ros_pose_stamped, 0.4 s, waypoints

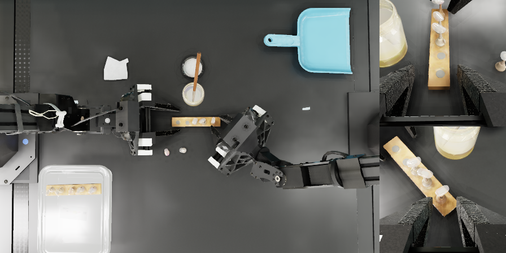R 30 -59 28, 49 55 -68, 75 -66 1, 25. L 40 40 16, 1 -92 -39, -100 -1 1, 40. Camera 1 -4 778, 3 1 -100, -1 -100 -1
right_pose: {position: {x: 0.0299, y: -0.0594, z: 0.0280}, orientation: {x: -0.835, y: -0.377, z: -0.367, w: 0.161}}
right_gripper: {position: 0.0253}
left_pose: {position: {x: 0.0399, y: 0.0397, z: 0.0159}, orientation: {x: 0.593, y: -0.585, z: 0.391, w: 0.391}}
left_gripper: {position: 0.0402}

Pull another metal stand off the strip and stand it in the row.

right_pose: {position: {x: 0.0356, y: -0.0492, z: 0.0219}, orientation: {x: -0.836, y: -0.370, z: -0.369, w: 0.167}}
right_gripper: {position: 0.0240}
left_pose: {position: {x: 0.0375, y: 0.0356, z: 0.0121}, orientation: {x: 0.588, y: -0.586, z: 0.394, w: 0.395}}
left_gripper: {position: 0.0405}
